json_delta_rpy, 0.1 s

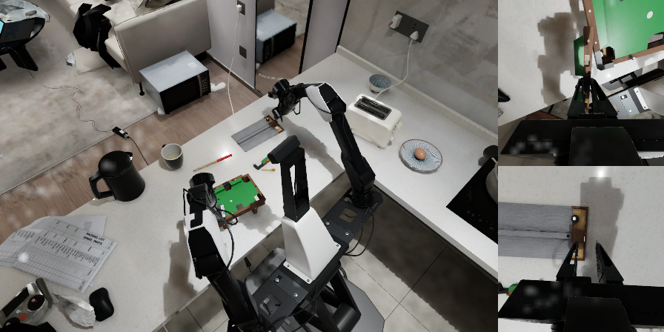R 488 -407 64, 41 -9 -91, -18 -98 2, 27. L 275 216 154, 14 -5 -99, -56 -83 -4, 11. Camera -158 469 1154, 41 -42 -81, -72 -69 0

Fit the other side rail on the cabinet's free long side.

{"right": {"grip": 0.28}, "left": {"position": {"x": -1.3, "y": -5.4, "z": 1.1}, "rotation": {"roll": -0.2, "pitch": 0.1, "yaw": -3.5}, "grip": 0.00}}
